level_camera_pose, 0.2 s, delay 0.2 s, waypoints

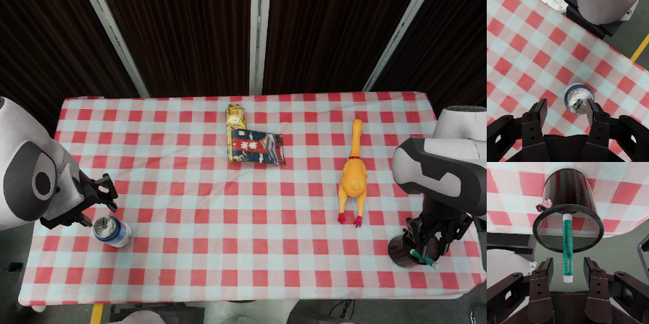R 418 761 109, 6 76 -64, 100 0 9, 38. L -320 688 173, 11 98 -18, -83 -1 -56, 48. Camera 899, -1 92 39, 100 1 0
R605690277506576436600500509038 L420672293511598482417499444048

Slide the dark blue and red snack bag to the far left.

R604680282507576435600500510038 L433676305512598486441495419048
